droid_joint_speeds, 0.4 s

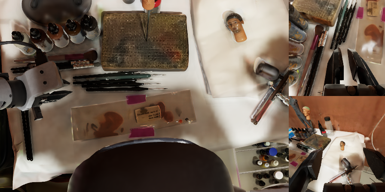R joints 15 -16 -70 -38 22 49 80, 170 -281 199, 88 39 -28, 38 -92 -8, 80. L joints -15 68 -19 -6 -20 14 -58, 237 156 51, 15 -65 -74, -97 -23 0, 13. Camera 92 11 719, 16 -2 -99, -11 -99 0

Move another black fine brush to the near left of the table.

[0.00, 0.00, 0.00, 0.00, 0.00, 0.00, 0.00, 0.00, -0.61, -0.47, -0.33, 0.92, 0.37, -0.66, -0.45, 0.85]
